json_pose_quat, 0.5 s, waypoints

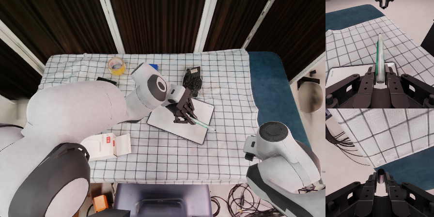R 330 -440 88, -16 -44 -88, 93 -36 1, 15. L 494 -112 120, -31 -70 -64, -92 40 0, 14. Camera 222 -7 857, 39 4 -92, 8 -100 -1
{"right": {"position": [0.330, -0.440, 0.088], "rotation": [0.141, 0.801, 0.548, -0.195], "gripper": 0.015}, "left": {"position": [0.494, -0.112, 0.120], "rotation": [0.356, 0.496, -0.758, 0.231], "gripper": 0.014}}

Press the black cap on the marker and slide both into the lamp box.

{"right": {"position": [0.357, -0.400, 0.108], "rotation": [0.029, 0.964, 0.144, -0.223], "gripper": 0.000}, "left": {"position": [0.494, -0.111, 0.120], "gripper": 0.000}}
